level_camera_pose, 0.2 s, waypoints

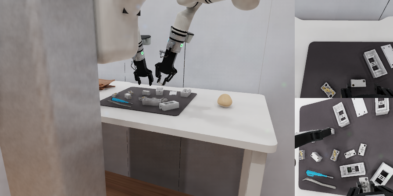R 59 179 866, -27 94 20, 88 33 -34, 20. L -13 222 1048, 17 91 37, 91 0 -41, 55. Camera 295, 0 28 96, 100 0 0
R515545466473594520588533466020 L497555512517591537591500459055

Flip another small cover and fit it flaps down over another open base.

R513542467469590531587540472008 L495551510526592528591487460056
